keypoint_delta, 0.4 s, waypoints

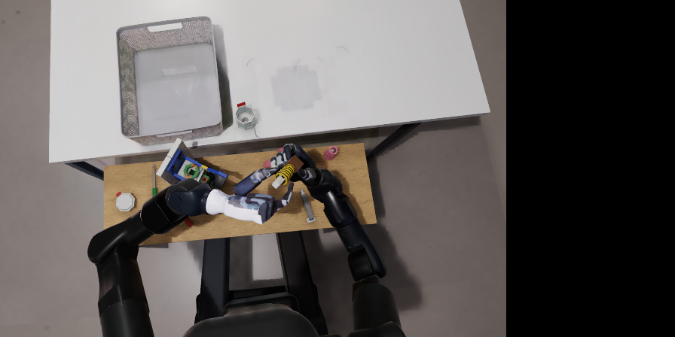R 84 765 184, 7 -98 -18, -60 -19 78, 28, tips -55 89 160, -59 137 172, -48 91 112, -66 101 104, -85 106 97. L 55 729 147, 66 -43 61, 72 13 -68, 35, tips -5 92 163, -6 152 170, 13 109 112, 26 107 111, 47 108 113. Camera 1061, -1 97 22, 100 1 0

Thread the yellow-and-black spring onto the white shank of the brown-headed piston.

R499499498483496521516506478t500499500i500500500m500500500 L499495497506501494493498506m500500500
